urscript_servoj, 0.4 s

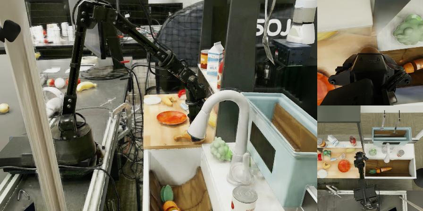R joints 13 16 25 -3 42 22, 316 68 171, 14 -2 -99, -12 -99 0, 42. Camera 196 -604 549, 3 92 -40, 100 -4 -2
servoj([0.2315, 0.2870, 0.4418, -0.0541, 0.7260, 0.3898])
rq_move(38)

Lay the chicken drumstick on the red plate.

servoj([0.2323, 0.2239, 0.4237, -0.0408, 0.8051, 0.3876])
rq_move(74)
